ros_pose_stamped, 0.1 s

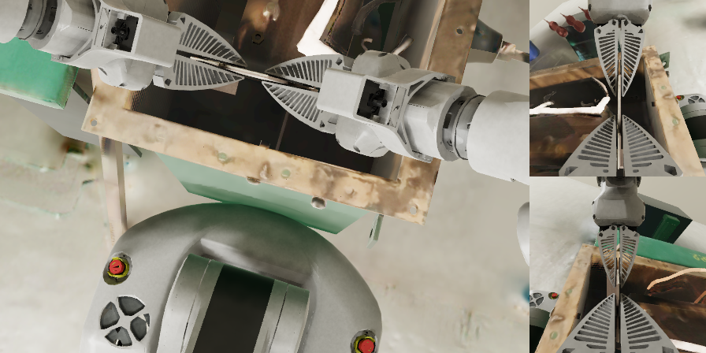R 570 27 374, 14 75 -65, 96 4 27, 5. L 574 84 355, 22 -66 -72, -97 -5 -26, 7. Camera 349 -29 1119, 15 5 -99, 31 -95 0
right_pose: {position: {x: 0.5705, y: 0.0270, z: 0.3743}, orientation: {x: -0.586, y: -0.692, z: -0.367, w: 0.206}}
right_gripper: {position: 0.0051}
left_pose: {position: {x: 0.5739, y: 0.0836, z: 0.3547}, orientation: {x: 0.638, y: -0.672, z: 0.341, w: 0.159}}
left_gripper: {position: 0.0068}

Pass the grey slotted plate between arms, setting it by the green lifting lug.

right_pose: {position: {x: 0.5690, y: 0.0277, z: 0.3751}, orientation: {x: -0.586, y: -0.692, z: -0.367, w: 0.206}}
right_gripper: {position: 0.0000}
left_pose: {position: {x: 0.5753, y: 0.0848, z: 0.3537}, orientation: {x: 0.638, y: -0.672, z: 0.342, w: 0.158}}
left_gripper: {position: 0.0215}
